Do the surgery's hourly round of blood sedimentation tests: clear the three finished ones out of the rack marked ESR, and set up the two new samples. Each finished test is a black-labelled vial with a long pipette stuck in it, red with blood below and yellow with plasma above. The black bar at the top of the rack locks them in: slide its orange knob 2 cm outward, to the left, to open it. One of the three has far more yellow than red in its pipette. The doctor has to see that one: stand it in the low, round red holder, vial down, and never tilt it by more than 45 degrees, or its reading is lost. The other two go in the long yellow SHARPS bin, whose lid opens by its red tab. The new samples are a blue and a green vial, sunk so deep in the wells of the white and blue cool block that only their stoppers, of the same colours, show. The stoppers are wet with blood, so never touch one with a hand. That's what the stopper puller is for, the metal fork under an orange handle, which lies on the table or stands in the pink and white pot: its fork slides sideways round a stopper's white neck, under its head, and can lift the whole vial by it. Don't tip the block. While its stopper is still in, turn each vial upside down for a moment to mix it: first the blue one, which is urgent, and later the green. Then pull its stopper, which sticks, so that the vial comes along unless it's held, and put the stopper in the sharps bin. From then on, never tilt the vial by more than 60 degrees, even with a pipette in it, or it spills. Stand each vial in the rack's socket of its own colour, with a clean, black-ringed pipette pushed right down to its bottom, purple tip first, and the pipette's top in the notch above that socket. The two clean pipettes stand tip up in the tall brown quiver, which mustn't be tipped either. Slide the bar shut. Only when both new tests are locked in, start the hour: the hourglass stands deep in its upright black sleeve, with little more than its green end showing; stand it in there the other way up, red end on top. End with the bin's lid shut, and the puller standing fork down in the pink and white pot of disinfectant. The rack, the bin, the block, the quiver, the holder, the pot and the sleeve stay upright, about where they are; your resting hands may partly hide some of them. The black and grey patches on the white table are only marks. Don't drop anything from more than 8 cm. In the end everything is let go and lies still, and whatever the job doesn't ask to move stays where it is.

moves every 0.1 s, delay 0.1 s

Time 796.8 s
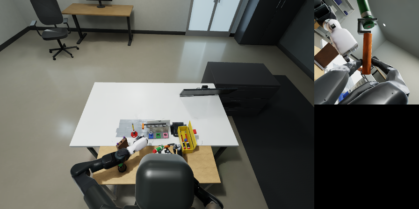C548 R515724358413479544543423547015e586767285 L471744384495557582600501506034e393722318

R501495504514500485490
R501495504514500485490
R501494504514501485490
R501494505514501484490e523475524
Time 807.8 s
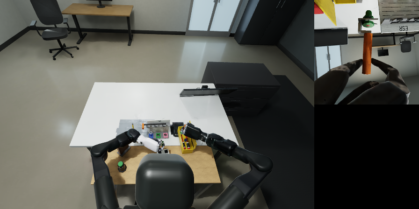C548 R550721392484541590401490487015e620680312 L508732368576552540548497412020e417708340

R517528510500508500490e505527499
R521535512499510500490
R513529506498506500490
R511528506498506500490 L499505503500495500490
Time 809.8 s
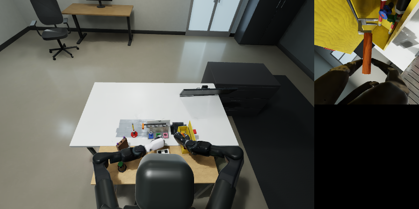C548 R551757399535528589428569507015e599694332 L504753389508558581600497492020e418726334

R481500502502498488490e463478518 L502517510498483501490
R485493504503497495490 L502517511498483501490
R495480503502498508490 L502517511498483500490e527523497
R506473501501500517490 L502516511499483500490e529523496
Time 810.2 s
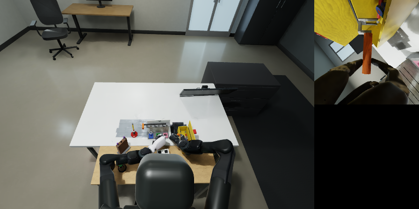C548 R546757399535525590433574505015e593688336 L504759394487559579598498518020e427733334

R516469501501501521490e536481480 L502517510498483500490
R521468501500502521490e537483477 L503517510498483501490
R520471494499499518490 L503516512499482501490
R517474488499496517490 L503516512498482500490
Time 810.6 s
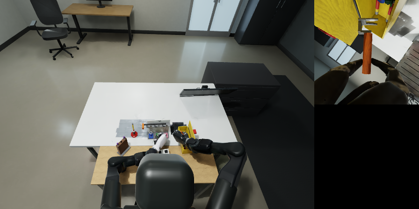C548 R549746398525534591415553503015e604684328 L503765399466560572590500543020e439739333

R513480477497492516490 L503515515498483500490
R512486469495489514490 L502514520499484500490
R511491465495488512490 L502509524500490500490
R511493465496489512490 L503503526501497500490
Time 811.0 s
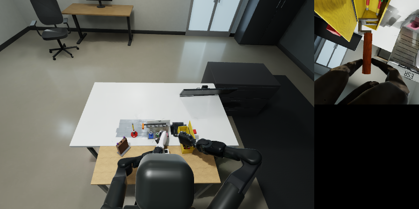C548 R550740387501542591407533486015e615681318 L503772407451562561579502561020e451742332

R509496478498493507490 L503498518
R509500477498493506490 L500498508e507503498
R505500470498490508490 L501499502e503505496
R505502472498491507490 L502501499
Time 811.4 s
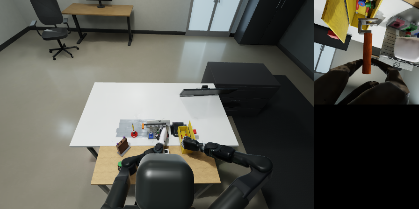C548 R551739376483544588407522471015e623681309 L503770412451561562579499562020e456741333

R507506472498492506490e516511479 L502503498
R505507467498490508490e516514478 L501502499
R506509468498491507490
R507514468498491505490
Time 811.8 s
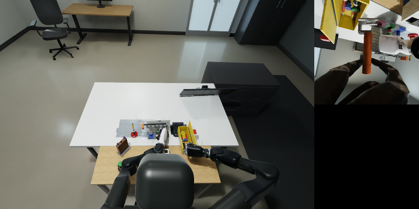C548 R551740365467543584410512458015e627684302 L503771412451562562579500561020e456741332

R505514466498489505490
R504516464497489505490
R505519467498490504490e509519484
R504519471499492502490e508521485
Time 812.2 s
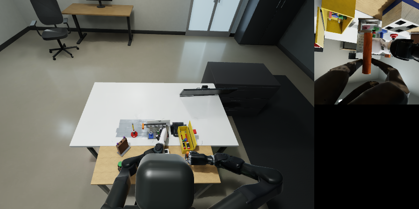C548 R551744352450540577418506443015e630688297 L503771412451562562579500561020e456742332

R504519476498494502490 Le502505496
R503517478497495501490 Le502505496
R502512484499496501490 L500502499
R501507490500497501490e503511493
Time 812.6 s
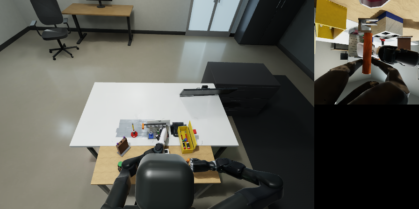C548 R551749344444540572422504437015e632693293 L503771412451561562579500561020e457743331

R500507494e503514493
R500509496499499501490
R500512494
R500511495
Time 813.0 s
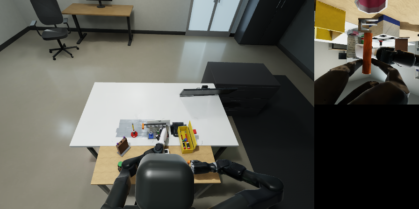C548 R553752343443541571423504436015e633696291 L503771412451562562579501561020e457743331

R498509495
R498509496500498500490e501515496
R497507497e501515495
R498505497
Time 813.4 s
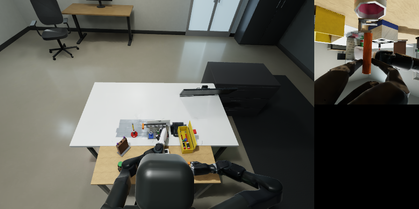C548 R552754342442540571424504435015e633699291 L503771412451562562579501561020e457743331

R498504496
R498502498
R498500499
R498500499
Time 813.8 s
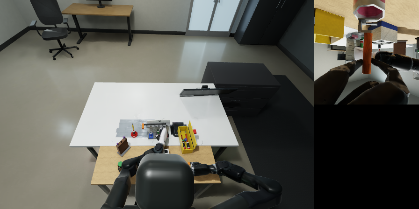C548 R552755341442541570424504435015e633700290 L503771412451561562579501561020e457743331

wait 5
L500503499
L500506498500500501490
L501505498
L500502499
L500502500
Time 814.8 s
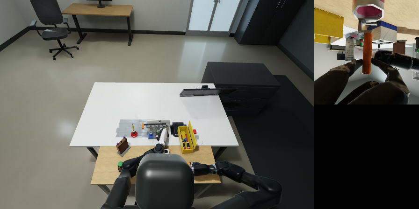C548 R552755341442541570424504435015e633700290 L503772411451561562579501561020e457744331

L500505500
L501507500
L501507499
L500506499
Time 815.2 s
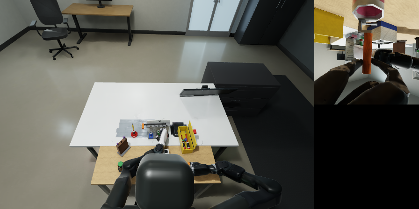C548 R552755341442541570424504435015e633700290 L504774411451561562579502561020e458744330

L500507499
L500505499
L500503499
L500502499
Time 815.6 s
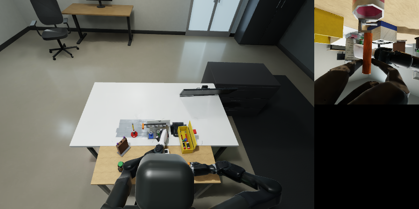C548 R552755341442541570424504435015e633700290 L504775411451561562579502561020e459744330

hold
hold
hold
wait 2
R499504501 L500501499499500500520
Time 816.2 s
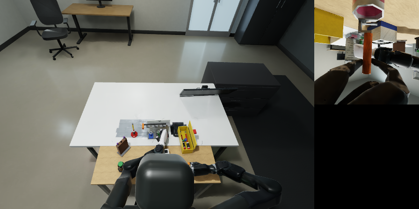C548 R552755341442541570424504435015e633701290 L504775411451561562579501561020e459744330

R498507503499500499490 L500501499499500500520
R498514502 L500500500500500500513
R498519501
R499523500e497524498 L505489492
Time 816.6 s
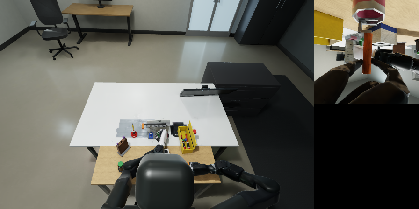C548 R552759342442541570425505435015e632704291 L504776411451561562579502561029e458745330

R499525499e497527495 L511480484
R499522498 L504474481498500496500
R499520496 L492473482496499492500
R499511498499501501525 L477473486496498490500
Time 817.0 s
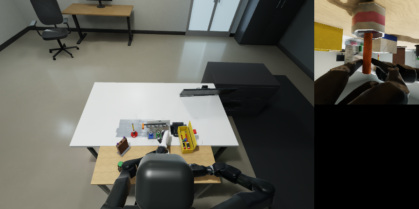C548 R552767342442542570424504435015e631710291 L506767403454566560579499561029e453744330

R499504499499500501525 L471474488495498490500
R500501500500500500514 L469475487495498490500
Re501507494 L480483493498498494500e480502497
Re501508493 L480484493497498493500e482501496
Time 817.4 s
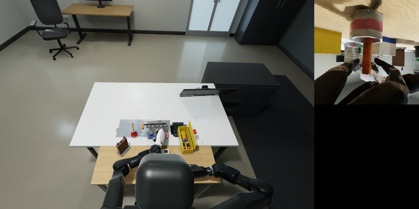C548 R551768342442542570425505435028e631712291 L496758399462575554577493564029e442744330

L478481488494498491500
R500502497 L472474487495498489500
R506494491498501500500 L469472488496497488500
R513488485 L469474487495497488500
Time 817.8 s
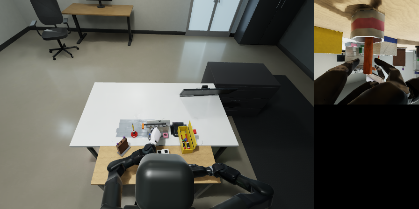C548 R551768341441542569425503434028e632712288 L488751394472585546574489566029e433743329

R516487484498502499500 L473478489495497490500
R511486485493504496500 L472478490495497489500e472488498
R504483486488506494500 L471477488494497486500e468486496
R501485491491505495500e506484491 L474480493497496490500
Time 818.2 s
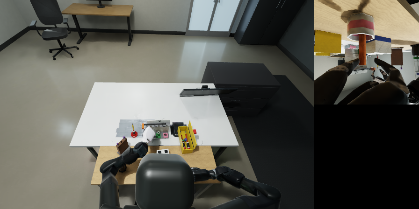C548 R553764333446552566422496438029e634707284 L479744388486593535571485569029e424741328

R496483495491505494500e503486496 L474480493497496489500
R490483495487507493500 L473482489493497485500
R482481495486506493500 L467480489493496483500
R477478500487505493500 L465480490493495484500e462482487
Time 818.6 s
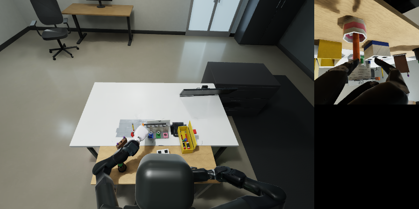C548 R550759330457569558415490448029e634702286 L470737385503597525565478573029e414737325

R473478504487504493500 L468483490493495484500e463481485
R468477506488504494500e484484541 L466483491493495485500
R464476509489504494500e478482547 L467485492493495484500
R463475512489503493500 L468488492492494484500
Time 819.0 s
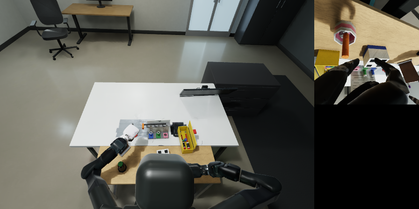C548 R541754330470586542409486462029e630697297 L459731380525596513557474578030e402733320

R461474515490503494500 L470491492492494484500
R460476514490503494500 L471492493492495484500e476493478
R472483510495500497500e473479534 L480495496495496490500e481492484
R471484510495500497500e471476532 L478497497495496491500
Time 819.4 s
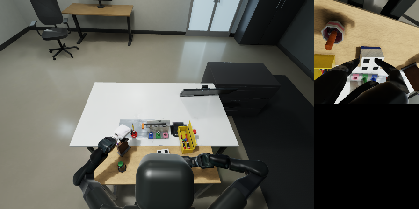C548 R529747334478593528406487470029e620692313 L450728378543590504547474584030e394732313

R468482511491503495500 L481496494494497487500
R471484512495502496500 L482498497495496490500
R468484510494501497500 L482498497495497491500
R465484509490503496500 L483497495494498488500
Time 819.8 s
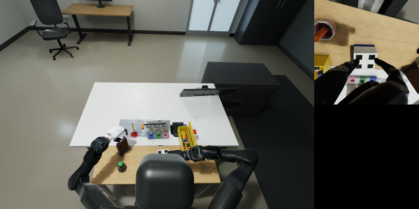C548 R520743337485598515403488479029e609685324 L445727376557582497541474587030e390731308

R468487510492502497500e465484523 L483498496495497490500
R466486510493501497500e463484521 L483499497496497490500e490497486
R465485512491502496500 L485500496495498489500e490497485
R464485513492502497500 L482501496494497491500
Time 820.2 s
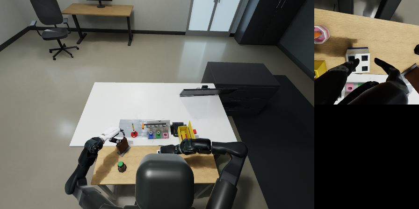C548 R509739342491600500401491488029e598681332 L440727374569572492535476590030e388732304

R476490506497499499500 L482502496493497488500
R489495500 L481503495492497485500
R497498497 L480508497491496483500
R499498498 L481510498491496483500
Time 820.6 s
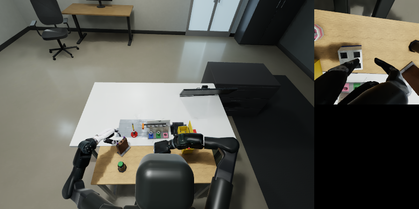C548 R503737344492600497401491489029e590679336 L433728373582556488527480594030e386734299

R499498498 L484514498491496483500
R499498498 L487517499491497483500e501510489
R499498499 L489521500491497483500e503510491
L488523501491496484500
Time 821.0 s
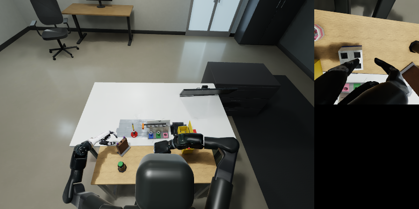C548 R503737344492600497401492488029e590679336 L427733373593534486520487597030e387738296

L491524501491497484500
L493521502492498486500
L494516502494498489500
L496512502496498491500
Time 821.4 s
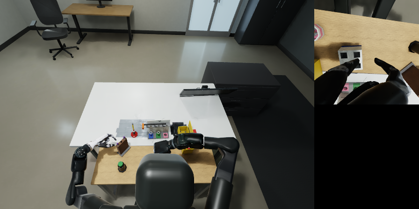C548 R503737344492600497401491488029e590679336 L424742374598514486515496599030e389742294

L497509501497499493500
L498508501497500494500e500500499
L498506501498499495500e499499499
L497507501498499496500
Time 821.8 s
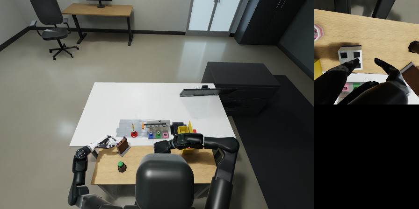C548 R503737344492600497401491488029e590679336 L424746374599505486514500599030e391744294

L497506501498499495500
L498506502498499496500
L500503501
hold
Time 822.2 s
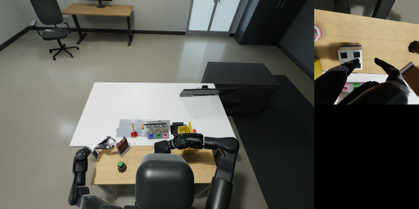C548 R503737344492600497401491488029e590679336 L422748375599500488512502599030e391744294

L500498500
L500498500
hold
hold
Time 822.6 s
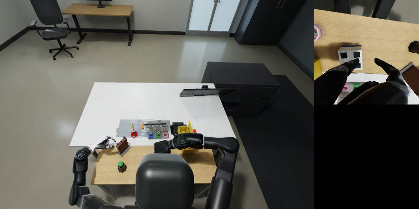C548 R503737344492600497401491488029e590678336 L423748375599500488512502599030e392745294

R505487507499503498500 L505499499
R509475513498506497500 L510499499
R509469518499506497500 L512499500
R501473519498506498500 L515501499
R491480518496506498500e487495504 L519502499
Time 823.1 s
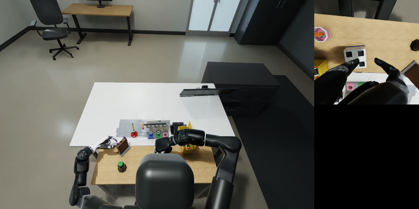C548 R505728347496600491400495495029e588675336 L427747374599499488512500599030e392746294

R477489516494505498500e474505511 L513503498
R465496512492503498500 L505503499
R463501509492502498500 L500503500
R462504506493501498500 L499502501499499500473
